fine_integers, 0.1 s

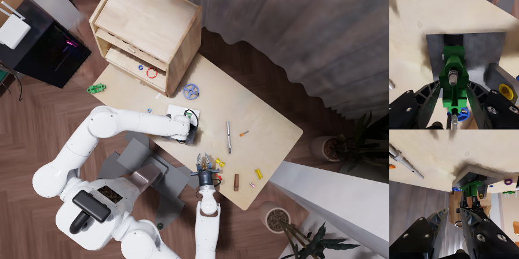R 387 -227 164, 71 60 -36, -65 76 -3, 24. L 468 -48 87, 12 5 -99, -38 92 0, 44. Camera 429 -148 1280, 4 3 -100, 58 -81 0
38677,-22720,16400,-7008,18352,4410,2427,46820,-4823,8725,-5860,29526,325,4395

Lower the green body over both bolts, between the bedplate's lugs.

38670,-22715,16403,-7007,18347,4414,2414,47033,-4755,8328,-5843,29521,337,0
